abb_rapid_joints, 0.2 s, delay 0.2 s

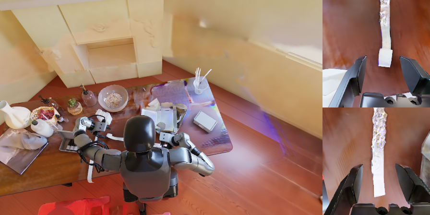R joints -6 -44 21 -38 -5 39 59, 160 -83 41, 11 62 -78, 98 -19 -1, 49. L joints -51 64 -52 61 -32 -51 -90, 234 247 51, -9 -61 -79, -97 23 -7, 52. Camera -199 -44 1115, 49 -3 -87, -4 -100 1
T_ROB_R: MoveAbsJ [-5.7,-43.9,20.9,-38.0,-5.5,39.1,58.7], vmax, fine, tool0;
T_ROB_R: g_MoveTo 49.2;
T_ROB_L: MoveAbsJ [-50.5,64.2,-52.0,61.0,-31.5,-51.0,-90.2], vmax, fine, tool0;
T_ROB_L: g_MoveTo 51.6;

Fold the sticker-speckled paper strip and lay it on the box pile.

T_ROB_R: MoveAbsJ [-6.6,-41.3,25.1,-32.0,-7.8,35.5,55.9], vmax, fine, tool0;
T_ROB_R: g_MoveTo 47.9;
T_ROB_L: MoveAbsJ [-49.3,61.2,-53.4,64.4,-27.2,-53.2,-85.1], vmax, fine, tool0;
T_ROB_L: g_MoveTo 50.4;
